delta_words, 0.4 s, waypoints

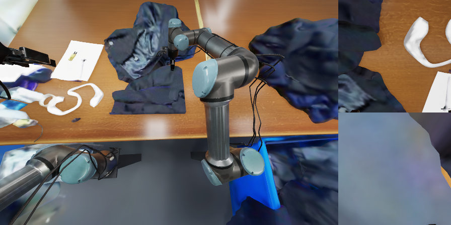R 45 723 650, 0 98 -17, -2 17 98, 46. L -446 322 297, 0 88 48, -100 2 -4, 88. Camera 744, 3 94 34, 100 -3 0

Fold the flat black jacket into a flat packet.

R down 6 near 1 tipaway 0 close 1
